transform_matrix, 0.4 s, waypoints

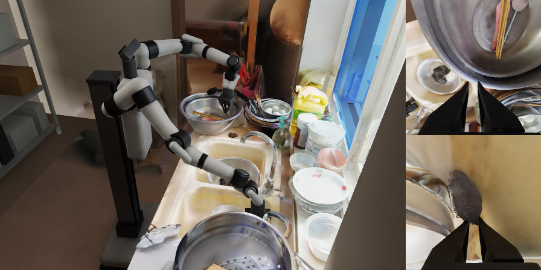R 572 -413 79, 6 -33 -94, 100 -3 8, 17. L 409 188 291, -4 2 -100, 35 94 0, 17. Camera 444 -1289 1143, -9 82 -56, 99 11 0
right matrix: 0.051 0.997 0.065 0.572 0.943 -0.027 -0.332 -0.413 -0.329 0.078 -0.941 0.079; gripper: 0.017
left matrix: -0.938 0.345 -0.041 0.409 0.345 0.939 0.015 0.188 0.043 0.001 -0.999 0.291; gripper: 0.017

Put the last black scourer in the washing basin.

right matrix: 0.050 0.997 0.066 0.575 0.942 -0.025 -0.335 -0.412 -0.332 0.079 -0.940 0.085; gripper: 0.014
left matrix: -0.938 0.345 -0.040 0.409 0.345 0.938 0.015 0.189 0.043 0.000 -0.999 0.291; gripper: 0.018
